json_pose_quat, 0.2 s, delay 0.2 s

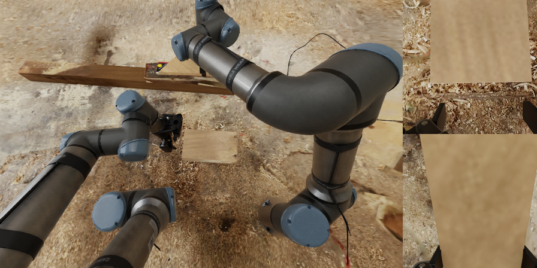R 670 32 151, 0 0 -100, 99 -16 0, 83. L 295 148 106, -1 -26 -97, -100 2 1, 87. Camera 69 2 769, 36 4 -93, 6 -100 -2
{"right": {"position": [0.670, 0.032, 0.151], "rotation": [0.001, -0.762, -0.647, -0.001], "gripper": 0.083}, "left": {"position": [0.295, 0.148, 0.106], "rotation": [0.097, 0.696, -0.706, 0.090], "gripper": 0.087}}

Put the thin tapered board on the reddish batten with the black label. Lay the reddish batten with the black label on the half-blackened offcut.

{"right": {"position": [0.670, 0.031, 0.149], "rotation": [0.001, -0.762, -0.647, 0.000], "gripper": 0.047}, "left": {"gripper": 0.088}}
